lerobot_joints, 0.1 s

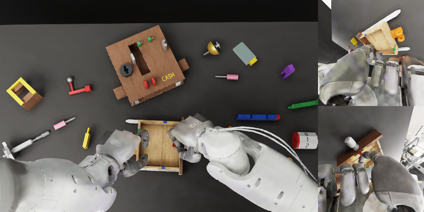R joints 42 -41 26 98 -118 27 -16, 367 -68 48, -19 18 -97, -97 -17 16, 0, tips -42 -88 187, -40 -93 187, -23 -75 100, -5 -78 94, 15 -85 83. L joints 113 -10 -70 106 -41 -48 -14, 364 18 84, -7 -38 -92, 100 -6 -5, 15, tips -39 85 193, -38 107 192, -17 77 102, 2 78 96, 21 80 84. Camera 260 -6 1026, 23 -3 -97, -11 -99 0
{"right_j1.pos": 41.9, "right_j2.pos": -40.6, "right_j3.pos": 26.3, "right_j4.pos": 97.7, "right_j5.pos": -117.5, "right_j6.pos": 27.0, "right_j7.pos": -16.0, "right_grip.pos": 0, "right_thumb_x.pos": -41.7, "right_thumb_y.pos": -88.0, "right_thumb_z.pos": 187.3, "right_index_x.pos": -39.7, "right_index_y.pos": -93.0, "right_index_z.pos": 186.6, "right_middle_x.pos": -23.3, "right_middle_y.pos": -75.0, "right_middle_z.pos": 99.7, "right_ring_x.pos": -4.6, "right_ring_y.pos": -78.2, "right_ring_z.pos": 94.3, "right_little_x.pos": 15.0, "right_little_y.pos": -85.1, "right_little_z.pos": 83.4, "left_j1.pos": 113.0, "left_j2.pos": -10.2, "left_j3.pos": -69.9, "left_j4.pos": 106.3, "left_j5.pos": -41.3, "left_j6.pos": -47.6, "left_j7.pos": -14.4, "left_grip.pos": 16, "left_thumb_x.pos": -39.0, "left_thumb_y.pos": 84.9, "left_thumb_z.pos": 192.5, "left_index_x.pos": -38.1, "left_index_y.pos": 106.8, "left_index_z.pos": 191.7, "left_middle_x.pos": -16.9, "left_middle_y.pos": 76.6, "left_middle_z.pos": 102.2, "left_ring_x.pos": 1.9, "left_ring_y.pos": 78.5, "left_ring_z.pos": 95.6, "left_little_x.pos": 21.4, "left_little_y.pos": 80.2, "left_little_z.pos": 84.4}

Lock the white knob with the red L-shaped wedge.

{"right_j1.pos": 41.7, "right_j2.pos": -40.3, "right_j3.pos": 26.0, "right_j4.pos": 97.0, "right_j5.pos": -118.0, "right_j6.pos": 26.3, "right_j7.pos": -15.6, "right_grip.pos": 0, "right_thumb_x.pos": -41.7, "right_thumb_y.pos": -88.0, "right_thumb_z.pos": 187.3, "right_index_x.pos": -40.0, "right_index_y.pos": -93.8, "right_index_z.pos": 187.1, "right_middle_x.pos": -23.3, "right_middle_y.pos": -75.0, "right_middle_z.pos": 99.7, "right_ring_x.pos": -4.6, "right_ring_y.pos": -78.2, "right_ring_z.pos": 94.3, "right_little_x.pos": 15.0, "right_little_y.pos": -85.1, "right_little_z.pos": 83.4, "left_j1.pos": 113.0, "left_j2.pos": -10.2, "left_j3.pos": -69.9, "left_j4.pos": 106.3, "left_j5.pos": -41.3, "left_j6.pos": -47.6, "left_j7.pos": -14.4, "left_grip.pos": 18, "left_thumb_x.pos": -38.7, "left_thumb_y.pos": 85.4, "left_thumb_z.pos": 192.2, "left_index_x.pos": -37.9, "left_index_y.pos": 106.1, "left_index_z.pos": 191.4, "left_middle_x.pos": -16.9, "left_middle_y.pos": 76.5, "left_middle_z.pos": 102.2, "left_ring_x.pos": 1.9, "left_ring_y.pos": 78.5, "left_ring_z.pos": 95.6, "left_little_x.pos": 21.4, "left_little_y.pos": 80.2, "left_little_z.pos": 84.3}
